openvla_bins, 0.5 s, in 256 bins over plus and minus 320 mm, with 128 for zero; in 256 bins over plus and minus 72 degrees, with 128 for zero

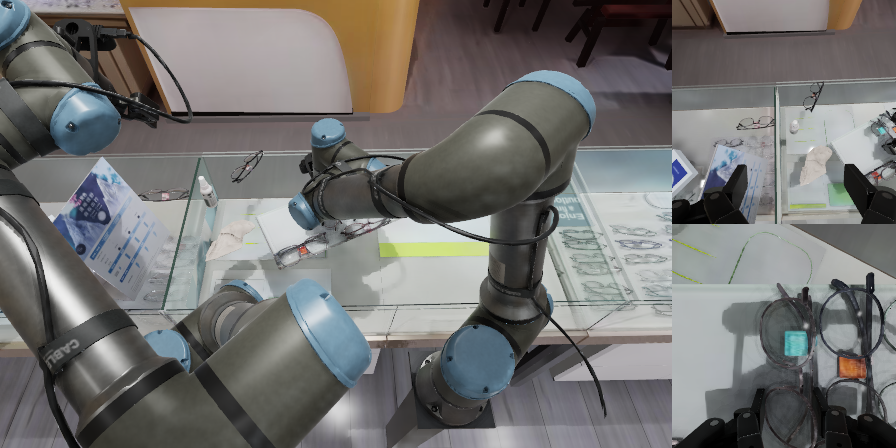R -18 -18 1110, 0 57 82, 89 -38 26, 45. L -380 -186 732, 0 10 100, 100 1 0, 88. Camera 916, 0 -57 -82

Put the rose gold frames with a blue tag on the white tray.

128 126 124 128 128 128 175 128 128 128 128 128 128 255
